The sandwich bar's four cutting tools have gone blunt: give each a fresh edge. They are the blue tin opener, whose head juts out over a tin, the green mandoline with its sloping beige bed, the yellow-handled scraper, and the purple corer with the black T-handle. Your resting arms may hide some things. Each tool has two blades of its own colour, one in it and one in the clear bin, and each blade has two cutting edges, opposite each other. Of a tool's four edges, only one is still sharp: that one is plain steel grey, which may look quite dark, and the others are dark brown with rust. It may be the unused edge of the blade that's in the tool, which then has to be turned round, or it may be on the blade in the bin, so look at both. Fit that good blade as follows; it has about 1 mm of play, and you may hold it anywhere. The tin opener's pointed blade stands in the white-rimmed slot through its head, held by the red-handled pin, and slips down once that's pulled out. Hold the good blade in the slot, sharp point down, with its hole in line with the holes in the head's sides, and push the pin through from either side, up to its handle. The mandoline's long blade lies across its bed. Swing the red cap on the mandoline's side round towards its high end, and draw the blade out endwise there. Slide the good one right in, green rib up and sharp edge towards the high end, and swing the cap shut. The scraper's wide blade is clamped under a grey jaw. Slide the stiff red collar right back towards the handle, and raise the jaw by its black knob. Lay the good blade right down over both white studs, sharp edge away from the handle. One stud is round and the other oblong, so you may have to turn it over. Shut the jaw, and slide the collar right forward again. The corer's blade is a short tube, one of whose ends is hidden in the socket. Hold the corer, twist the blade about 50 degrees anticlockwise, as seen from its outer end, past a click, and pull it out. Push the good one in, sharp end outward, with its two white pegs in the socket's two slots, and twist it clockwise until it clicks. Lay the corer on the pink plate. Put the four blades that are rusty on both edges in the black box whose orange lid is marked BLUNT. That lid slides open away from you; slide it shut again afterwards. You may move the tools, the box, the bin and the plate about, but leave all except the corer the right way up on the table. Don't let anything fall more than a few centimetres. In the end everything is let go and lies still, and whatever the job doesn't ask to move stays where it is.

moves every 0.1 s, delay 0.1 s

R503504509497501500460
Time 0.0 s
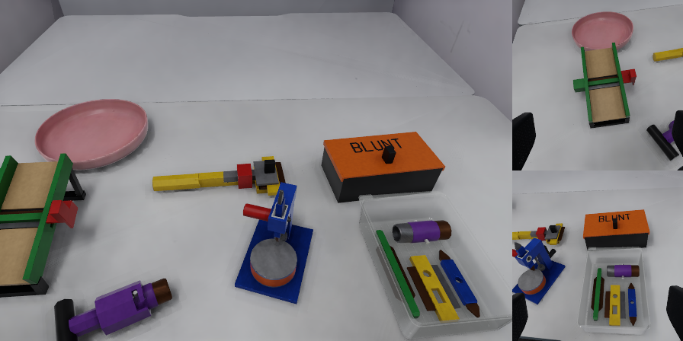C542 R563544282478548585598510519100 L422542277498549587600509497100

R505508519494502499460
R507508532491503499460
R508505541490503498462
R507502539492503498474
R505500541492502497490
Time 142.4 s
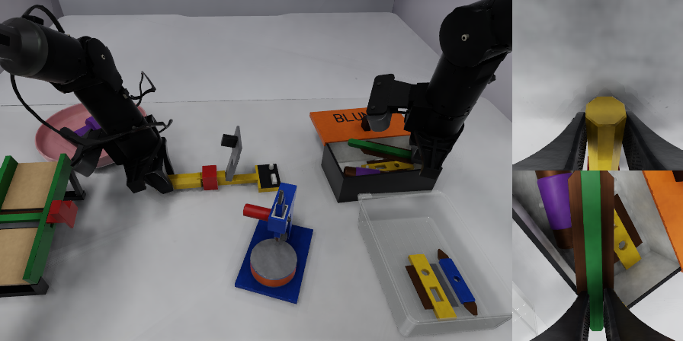C542 R566589356510595528533470590009 L465605357530595504490499599025

R503494514503496499491
R504495515504495499491
R503495515504495499491
R503495514504495499491
R502494512503497499491
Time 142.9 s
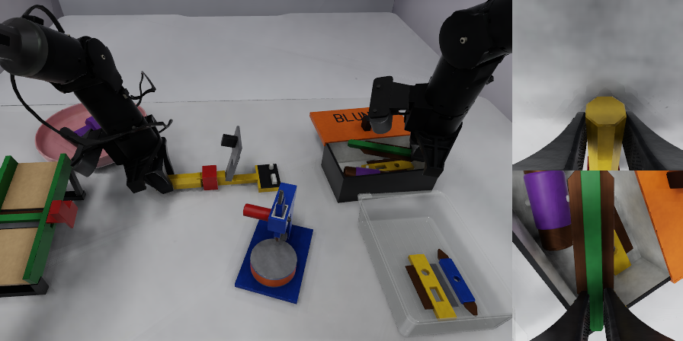C542 R567591359509595530526468591009 L465605357530595504490499599025

R502492509503498500491
R502491508
R502491507
R501491507
R500491506
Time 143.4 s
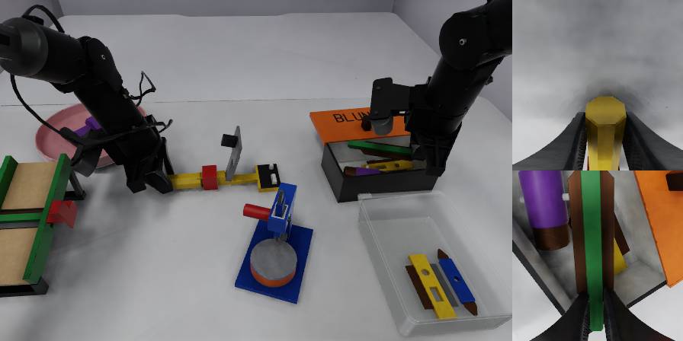C542 R568591360509595531523468592009 L465605357530595504490499599025

R500493505
R500495503
R500496502
R500497501
R500497501
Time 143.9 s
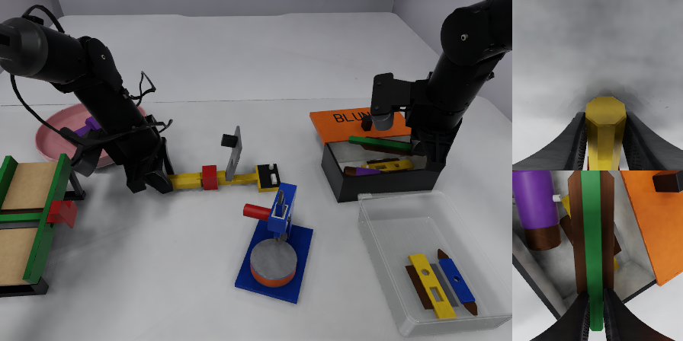C542 R568590361509594532523466591009 L465605357530595504490499599025

hold
hold
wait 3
R497505499499501499491
R495510500499501498491
R494513500499502498491
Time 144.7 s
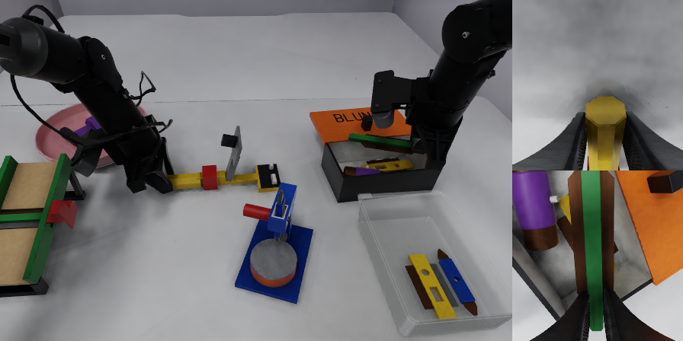C542 R568589362509594533524466591009 L465605357530595504490499599025

R494515500498501497491
R495512500
R497508500
R498505500
R498504500
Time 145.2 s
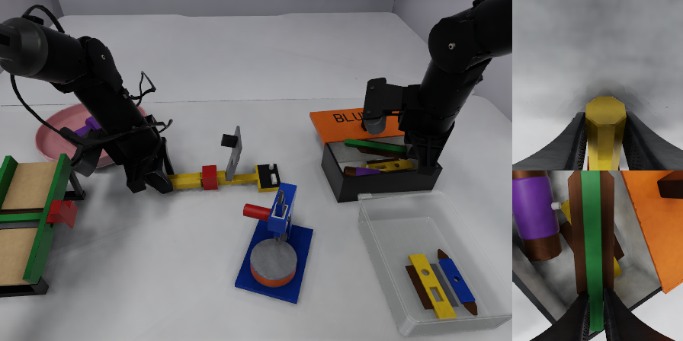C542 R567592362511594532526466591009 L465605357530595504490499599025

R499504499
R499505499
R499504499500499499514
R499503499500499499511
R499502499500500499508
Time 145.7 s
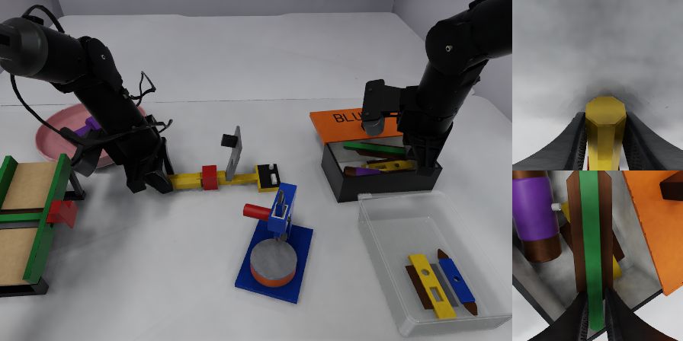C542 R566593362512594532525466591016 L465605357530595504490499599025

R500502498
R500502498
R501502498
R500494495
R498487492
R497481486498504501500
